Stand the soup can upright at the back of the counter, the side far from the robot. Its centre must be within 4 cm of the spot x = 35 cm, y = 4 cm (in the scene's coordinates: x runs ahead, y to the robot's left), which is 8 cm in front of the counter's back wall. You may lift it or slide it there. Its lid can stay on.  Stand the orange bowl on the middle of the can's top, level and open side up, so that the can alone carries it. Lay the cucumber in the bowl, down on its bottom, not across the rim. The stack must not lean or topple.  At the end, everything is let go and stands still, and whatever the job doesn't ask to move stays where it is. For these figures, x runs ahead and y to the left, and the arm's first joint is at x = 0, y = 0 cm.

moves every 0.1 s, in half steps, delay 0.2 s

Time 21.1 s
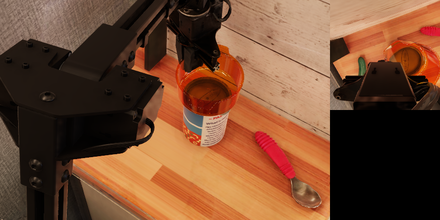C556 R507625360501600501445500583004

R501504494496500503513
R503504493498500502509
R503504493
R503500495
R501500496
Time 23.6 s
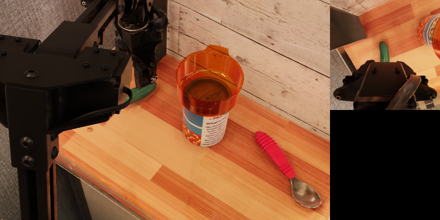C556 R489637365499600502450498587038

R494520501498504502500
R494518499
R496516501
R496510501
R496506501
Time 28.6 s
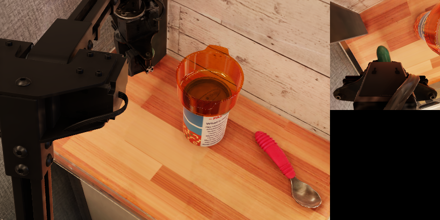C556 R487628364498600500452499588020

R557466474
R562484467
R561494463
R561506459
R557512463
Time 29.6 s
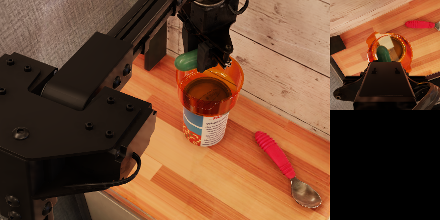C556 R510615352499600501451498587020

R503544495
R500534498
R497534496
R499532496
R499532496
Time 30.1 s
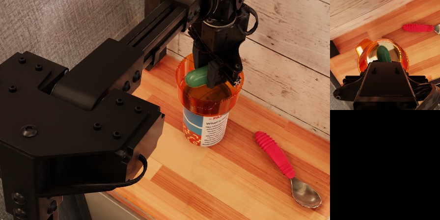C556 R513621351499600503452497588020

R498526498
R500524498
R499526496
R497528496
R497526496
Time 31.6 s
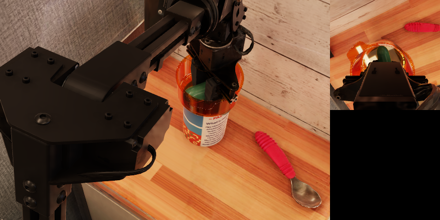C556 R512629351498600502452498587020

hold
R500500500498500500514
R500500502498500500511
R500500500500500500508
hold
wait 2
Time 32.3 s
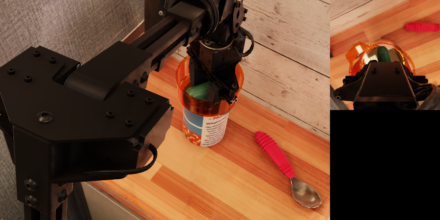C556 R512629351498600501452498587030

R500480500
R500462502
R500434500
R503404504
R493400495506500497526
R483408482506500497526
R483432482504500497514
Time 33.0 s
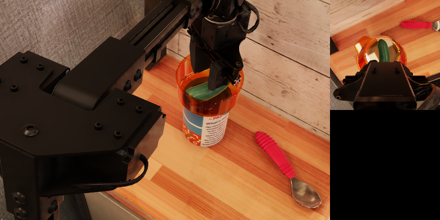C556 R512617350497600499452499588036

R486452488
R491476493
R494486499
R496492501
R496494501
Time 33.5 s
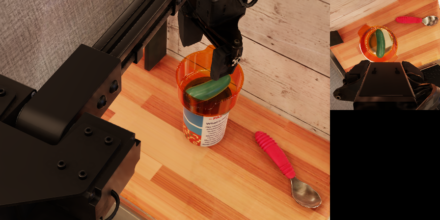C556 R510606346497600501452498587055

R496494501
R496492503
R496494503
hold
hold
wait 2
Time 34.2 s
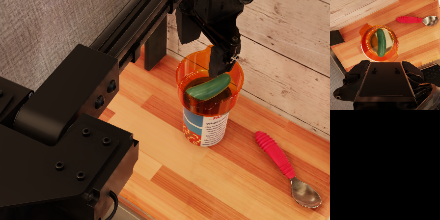C556 R509605346498600501451498587055

hold
hold
hold
hold
hold
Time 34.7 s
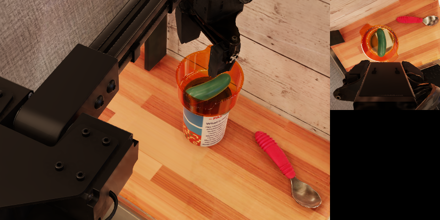C556 R509605346498600501451498587055

hold
hold
hold
hold
hold
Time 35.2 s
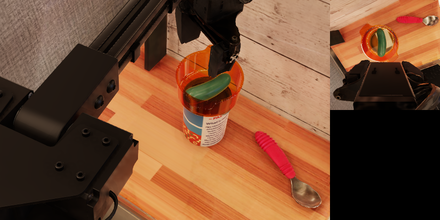C556 R509605346498600501451498587055

done
